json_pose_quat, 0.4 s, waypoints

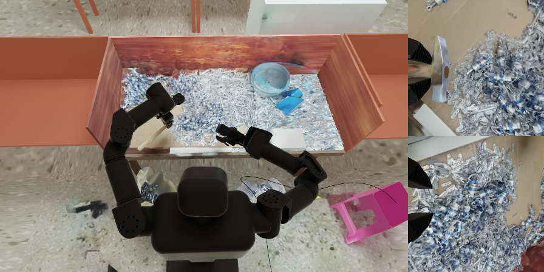R 511 -111 113, 57 43 -70, 80 -46 38, 33. L 570 184 125, 13 1 -99, -76 -64 -11, 18. Camera -160 10 1251, 50 -2 -87, -3 -100 1
{"right": {"position": [0.511, -0.111, 0.113], "rotation": [0.016, -0.761, -0.520, -0.388], "gripper": 0.033}, "left": {"position": [0.570, 0.184, 0.125], "rotation": [0.032, -0.903, 0.424, -0.058], "gripper": 0.018}}

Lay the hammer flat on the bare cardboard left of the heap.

{"right": {"position": [0.550, -0.147, 0.103], "rotation": [0.018, -0.704, -0.638, -0.311], "gripper": 0.032}, "left": {"position": [0.585, 0.230, 0.094], "rotation": [0.054, -0.848, 0.528, 0.012], "gripper": 0.000}}
